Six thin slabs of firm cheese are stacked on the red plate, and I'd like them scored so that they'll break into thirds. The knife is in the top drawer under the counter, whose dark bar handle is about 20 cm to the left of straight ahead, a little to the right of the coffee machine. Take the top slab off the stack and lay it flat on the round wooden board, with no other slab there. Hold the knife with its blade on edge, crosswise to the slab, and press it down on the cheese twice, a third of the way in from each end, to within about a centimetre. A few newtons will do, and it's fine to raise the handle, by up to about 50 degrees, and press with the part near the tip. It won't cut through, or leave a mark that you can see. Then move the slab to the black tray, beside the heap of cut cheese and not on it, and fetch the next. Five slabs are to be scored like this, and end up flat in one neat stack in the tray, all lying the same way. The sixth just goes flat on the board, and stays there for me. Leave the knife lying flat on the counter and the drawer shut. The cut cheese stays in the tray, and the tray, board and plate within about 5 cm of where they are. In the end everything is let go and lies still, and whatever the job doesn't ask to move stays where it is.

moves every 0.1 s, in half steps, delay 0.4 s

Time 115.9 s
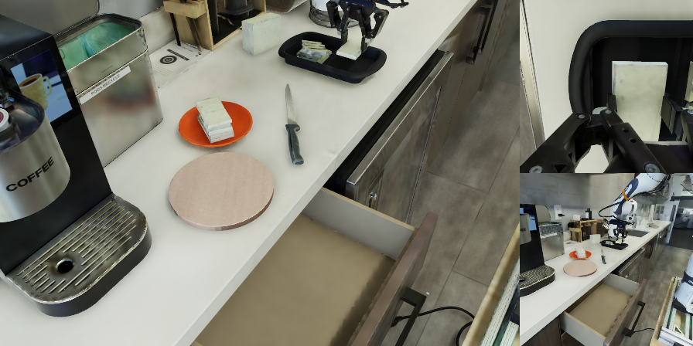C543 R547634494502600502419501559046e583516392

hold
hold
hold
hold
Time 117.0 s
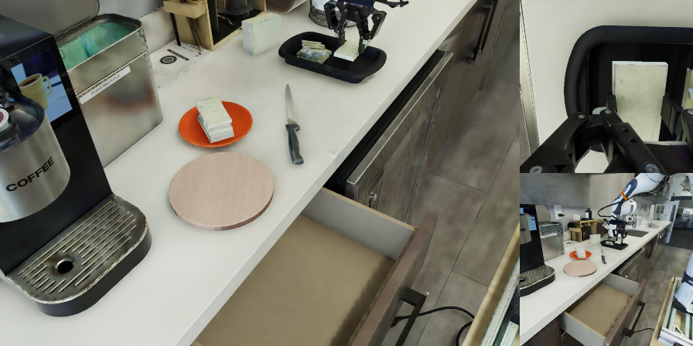C543 R545635494501600499418501557046e583517393

R496532516
R496528516506500501490
R497520514506500501490
R497514514506500501490
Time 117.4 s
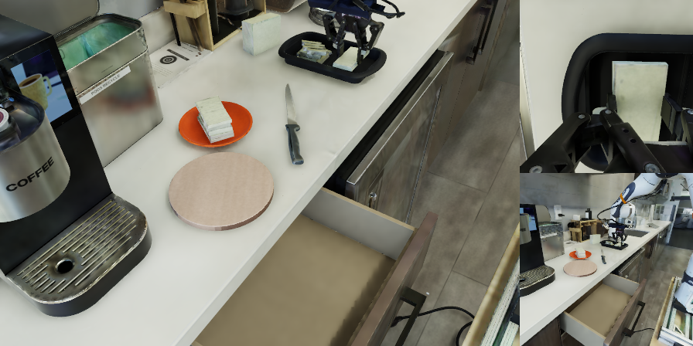C543 R545642493501600497418503557046e581519395

R497508514505500503490
R497504514505500503490
R497502512505500503490
R499504512506500501490
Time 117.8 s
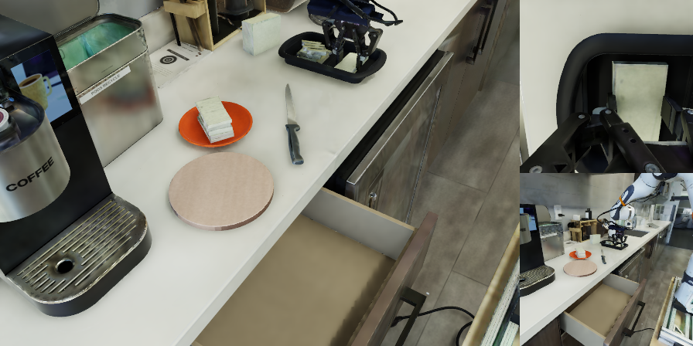C543 R545645493502600497418503557046e580521396

R498504508
R499504504
hold
hold
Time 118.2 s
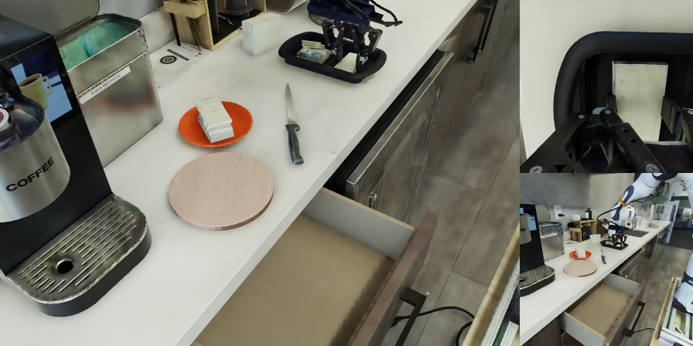C543 R545645494501600498418502557046e580521397

hold
R503500497
R503500497
R503500497
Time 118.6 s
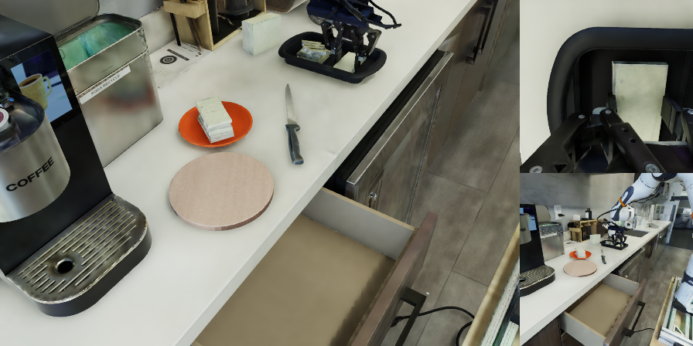C543 R544646495501600499418501557046e580521397

R503498497
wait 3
R502496499500500500520
R502496499500500500520
R502494499500500500520
R500494498500500500513
R500470498
R501448496
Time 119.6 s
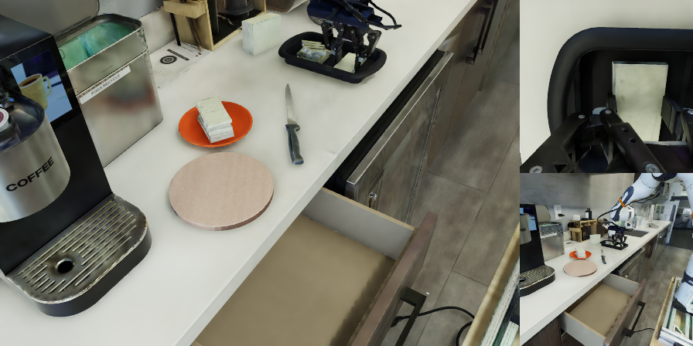C543 R545646495501600499418501557049e580521397

R480410481500490500500
R462382462499480498500
R426378431497466497500
R398388408497454495500
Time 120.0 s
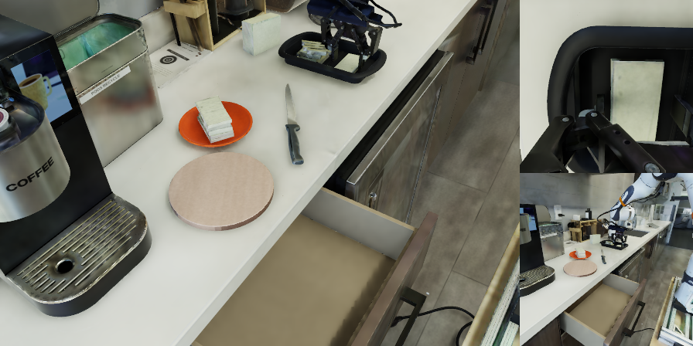C543 R544645495500600500418500557066e580520396

R375428392497446495500
R369466385497444493500
R367494384496442491500
R369506387496442491500
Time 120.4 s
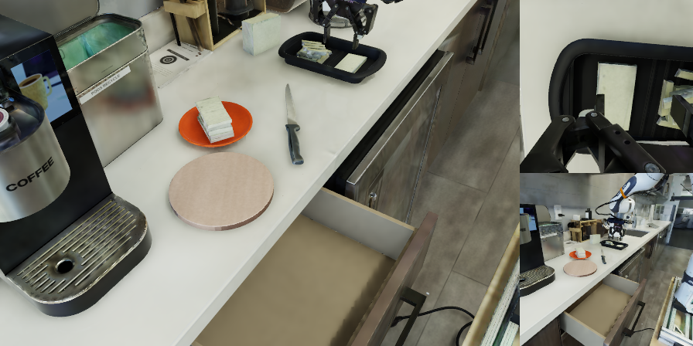C543 R537629492498600501413497549066e582515390

R370508391498442491500
R370506397500442492500
R367504401500442492500
R364504406500440492500
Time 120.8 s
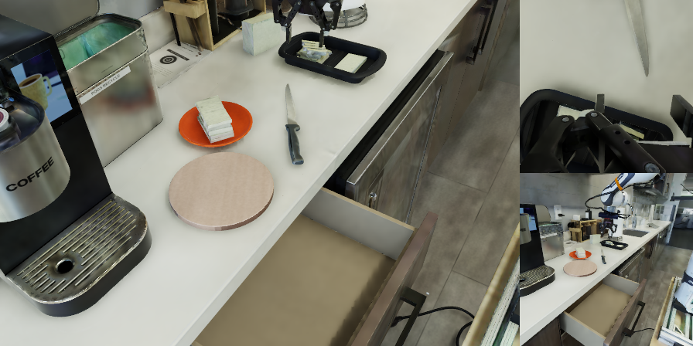C543 R514622475497600501403497523066e581511382

R362508414500444492500
R365516421500446492500
R390524443500460492500
R414530463500470492500
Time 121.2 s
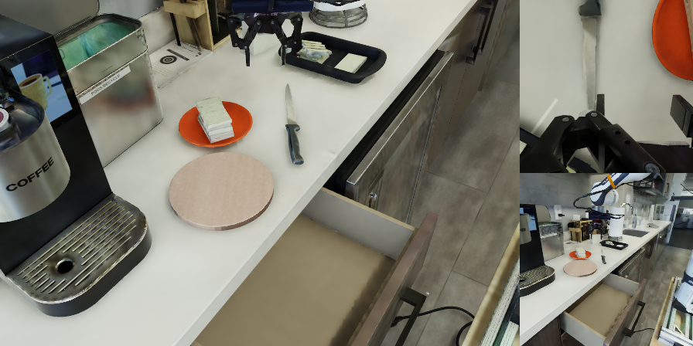C543 R493622457497600500400497494066e576512379

R451526490500482492500
R476520507500490492500
R490512514500494492500
R497508514500496492500
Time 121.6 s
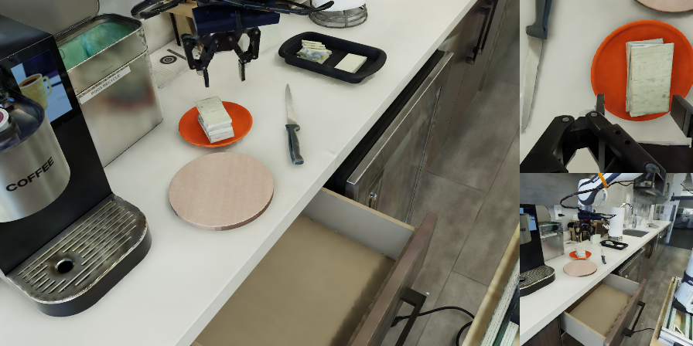C543 R474622442497600500405497470066e570514377

R499508512500498492500
R499508512500498492500
R497508512501498494500
R496506509
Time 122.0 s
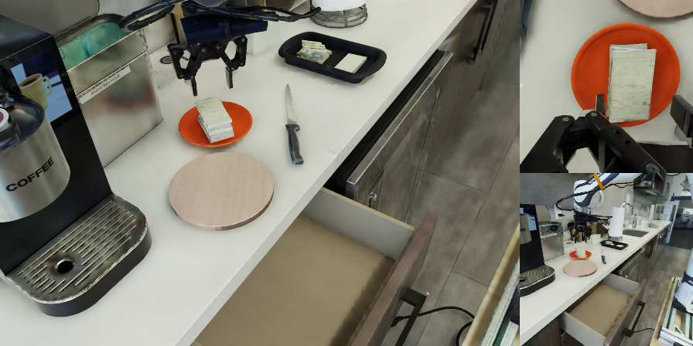C543 R470624440497600500406497465066e567517378

R497504505
hold
hold
R501496496
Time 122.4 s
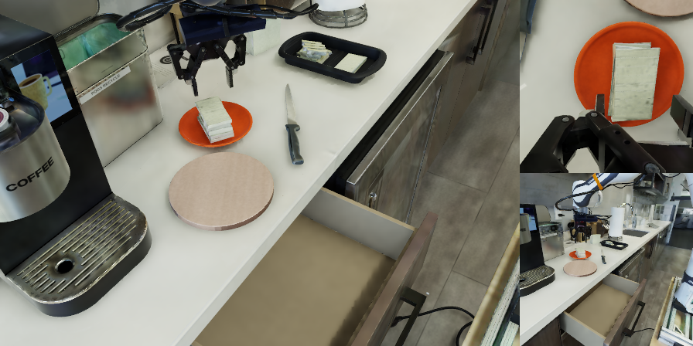C543 R470624441500600500407500464066e566518379

R503498497
R503498497
R504498499
R504498499
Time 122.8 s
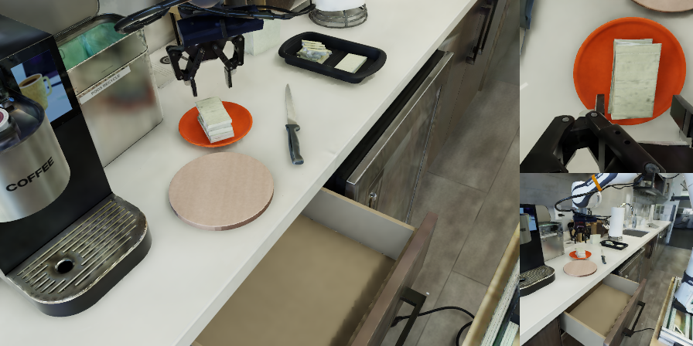C543 R470625442500600500407500464066e565519379

R505498497
R503498497
R503498497
R497520493500504500500
R495540488500506500500
R492554490500508500500
R489562493500508500500
R485560501501508502500
R485556505501508504500
R486540507503506505500
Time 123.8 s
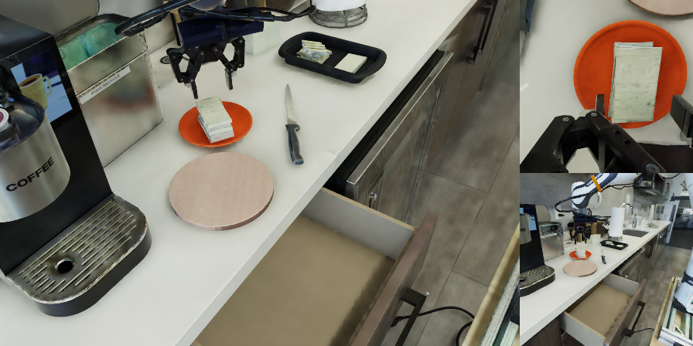C543 R470627441502600500407501464066e564519379

R486526507503506505500
R486516505503506505500
R486510505503506505500
R486510505503506505500
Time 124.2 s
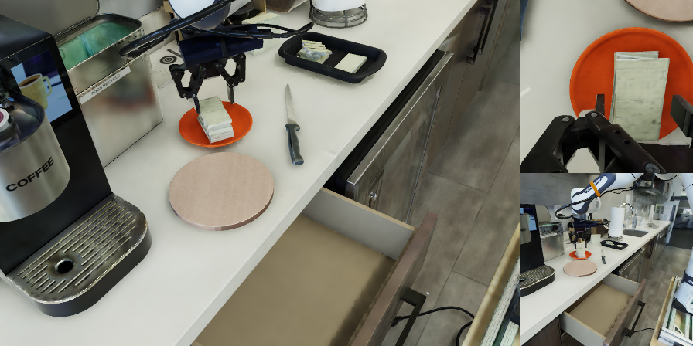C543 R470634440503600499407502465066e562521380

R486510505503506505500
R489510504501506504500
R493510503
R496506501
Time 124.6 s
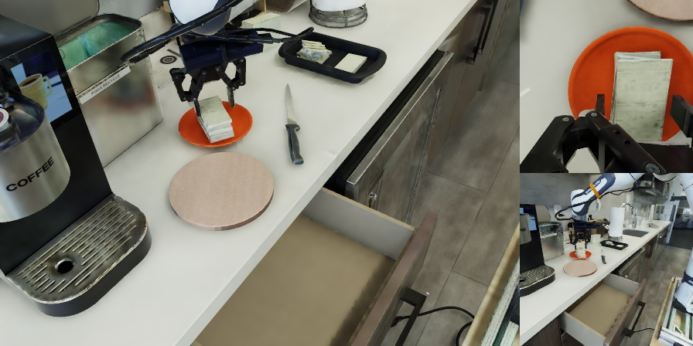C543 R470635440503600499406502465066e561522380

hold
hold
hold
hold
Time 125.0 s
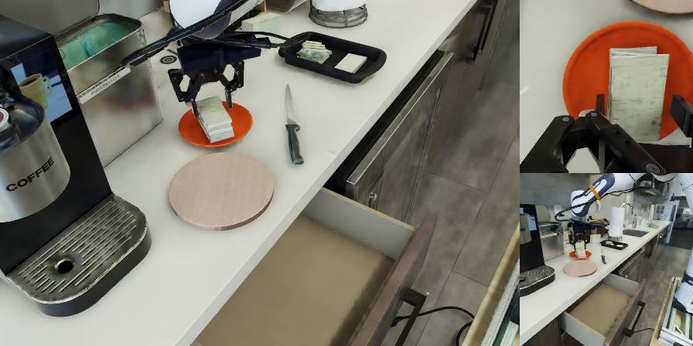C543 R469636441501600500406501467066e561522380

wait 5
R500498498500500500460
R500496500500500500460
R500496500500498500460
R500496500500498500460
R500498500500498500460
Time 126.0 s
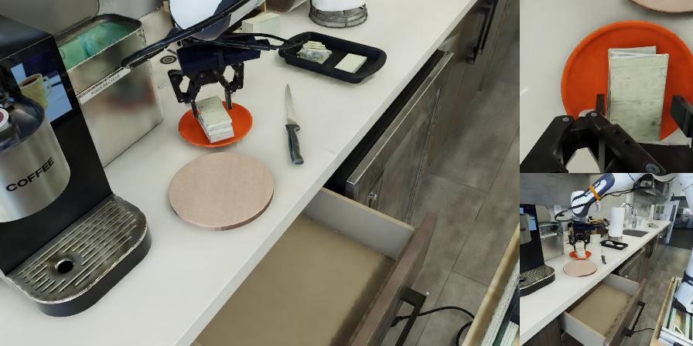C543 R469637441501600500405501468064e561523381

R500498498500498500460
R502498499500498500460
hold
R502478490500502500490
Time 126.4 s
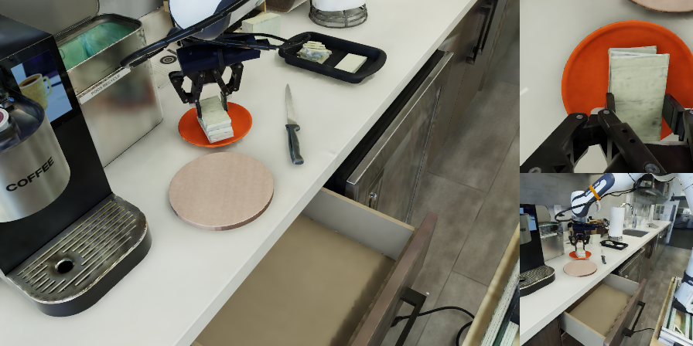C543 R468637441501600500405501468049e561523381

R504458482500506500490
R510452441500526500490
R520454398499546498490
R530468372497566495490
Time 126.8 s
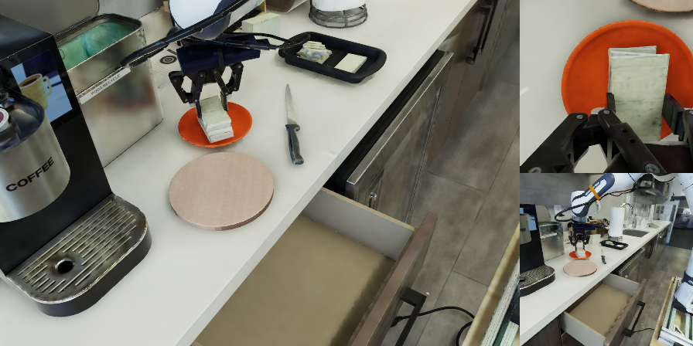C543 R468636441500600500405500468049e561522380

R536482365497576495490
R540492374499582496490
R541498388499586498490
R537504396500586500490
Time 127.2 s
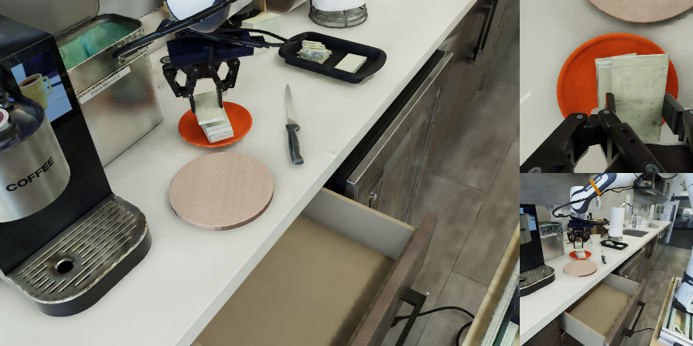C543 R467631434499600501402499479049e563519377

R535510397502586500490
R531524405502572500490
R528538410502560500490
R524550432502542500490
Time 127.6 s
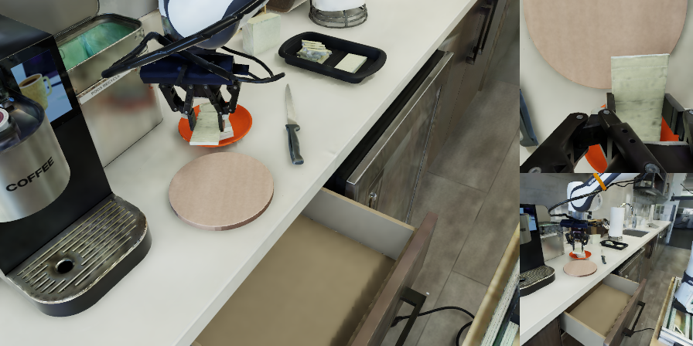C543 R469629416501600499402501518049e567513368

R520556449502528500490
R517548473501516502490
R511540488501510502490
R505534497501508502490
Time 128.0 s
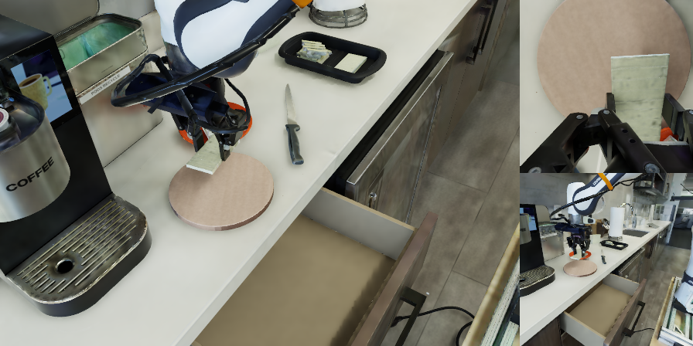C543 R472632401501600499413502550049e570510363

R500532500502506500490
R498532500
R496534499
R496528499
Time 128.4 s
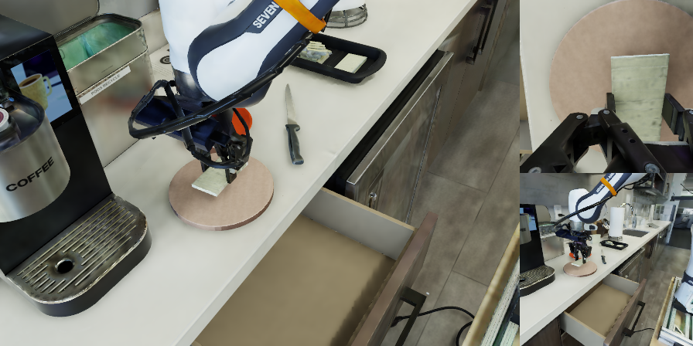C543 R474638396501600499417501556049e570510362

R496520499
R496514499
R496510499
R496510499
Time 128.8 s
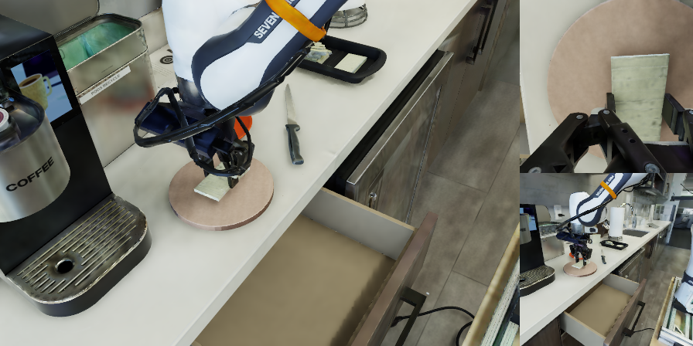C543 R475641396501600499418501557049e569510362

R496510499
R496510499
R498508500
R500504500
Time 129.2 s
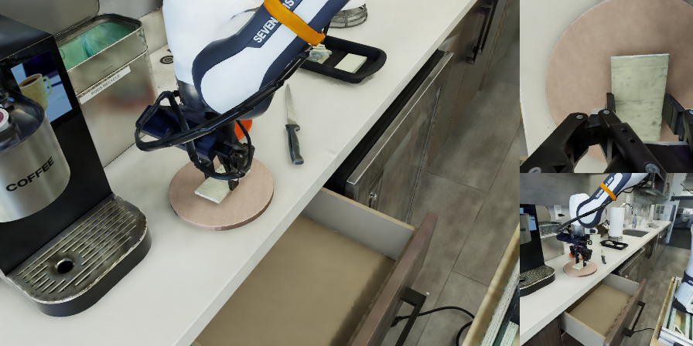C543 R475642396501600499418501557049e568511362

hold
hold
hold
hold
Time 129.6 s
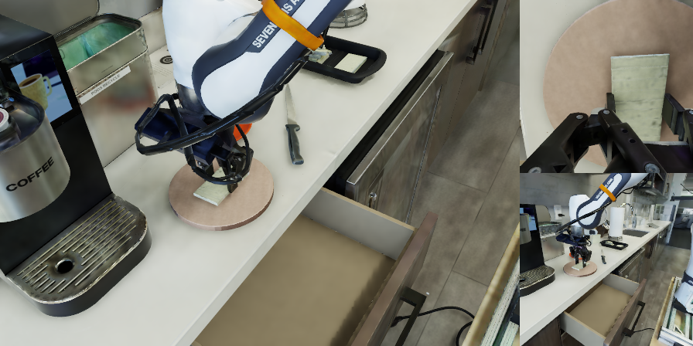C543 R474643396501600500418501558049e567511362

R500498500500500500517
R500496500500500500517
R500496500500500500517
R500494500500500500511
R501476502
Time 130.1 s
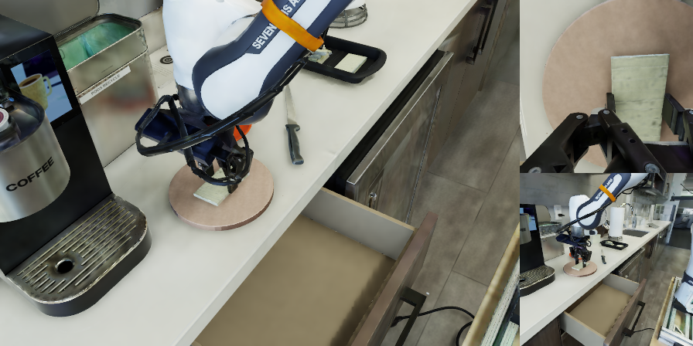C543 R474644396501600500419501558049e567511362

R503458503
R528438529500490500500
R557424553500480498500
R594434582499462496500
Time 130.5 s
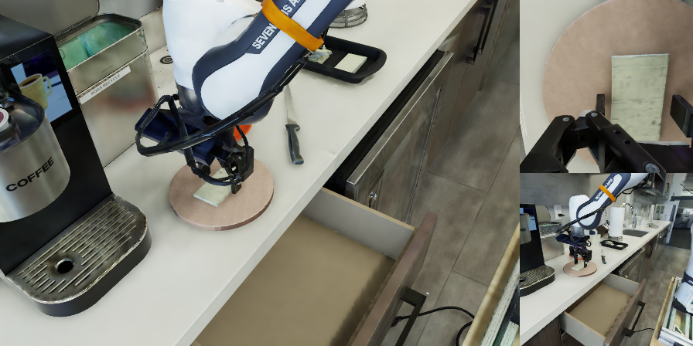C543 R474644396501600500419501558066e567511362

R620448600499450496500
R636468610497440495500
R641482609497434495500
R633490599497432495500
